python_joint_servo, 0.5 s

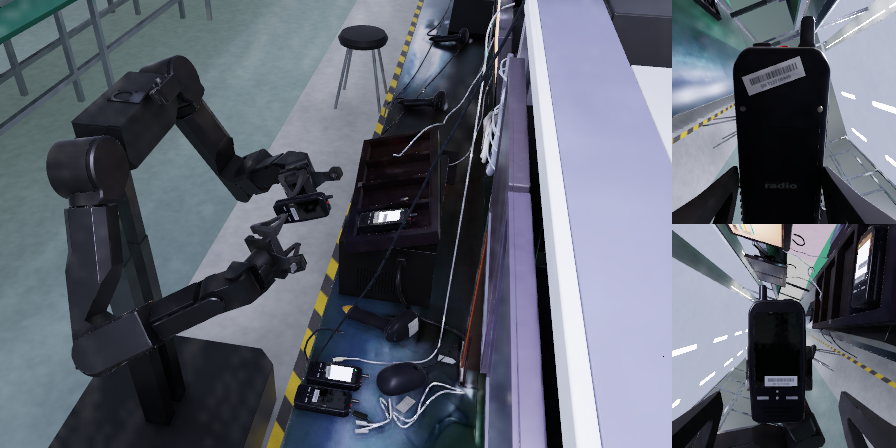R joints -12 31 8 -112 -119 -7 52, 505 -134 335, 33 94 11, 34 -1 -94, 75. L joints 22 -14 -25 112 104 18 -48, 499 -31 337, 19 -98 7, -34 0 94, 53. Torso joints 10. Base. Camera 803 -1118 1143, -15 78 -61, 98 19 0
right.servo_j([-0.211, 0.548, 0.138, -1.947, -2.082, -0.123, 0.910])
right.gripper.move(0.075)
left.servo_j([0.385, -0.246, -0.444, 1.959, 1.821, 0.310, -0.841])
left.gripper.move(0.053)
torso.move(0.010)
base.move(0.000, 0.000, 0.000)

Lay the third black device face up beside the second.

right.servo_j([-0.277, 0.482, 0.187, -1.961, -2.003, -0.200, 0.867])
right.gripper.move(0.076)
left.servo_j([0.387, -0.246, -0.444, 1.959, 1.821, 0.310, -0.841])
left.gripper.move(0.013)
